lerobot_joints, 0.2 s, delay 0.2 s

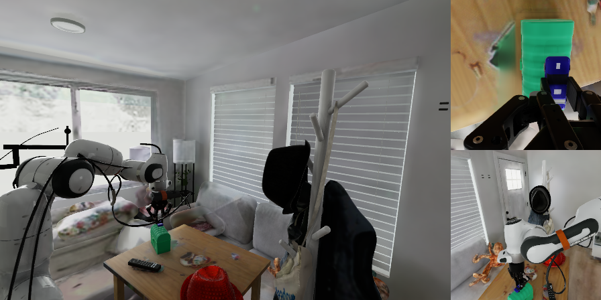R joints 7 0 17 -112 1 112 -52, 514 233 140, -1 0 -100, -97 24 1, 25. Camera -38 -744 647, 72 69 -12, 69 -72 3
{"j1.pos": 7.2, "j2.pos": -0.2, "j3.pos": 17.2, "j4.pos": -111.8, "j5.pos": 1.0, "j6.pos": 111.7, "j7.pos": -52.0, "grip.pos": 28}

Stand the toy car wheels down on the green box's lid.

{"j1.pos": 6.9, "j2.pos": 0.7, "j3.pos": 17.1, "j4.pos": -112.9, "j5.pos": 0.7, "j6.pos": 113.9, "j7.pos": -52.3, "grip.pos": 0}
